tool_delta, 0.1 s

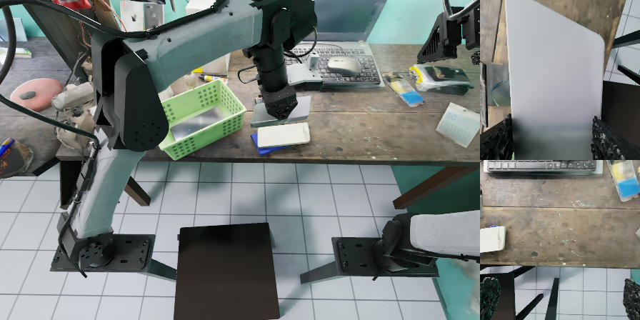R 360 251 355, -1 89 46, 100 2 -1, 94. L 96 426 400, 28 96 4, 18 -1 -98, 56. Camera 548, 0 86 51, 100 0 0

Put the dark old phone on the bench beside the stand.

R500500500 L502504536500500500489
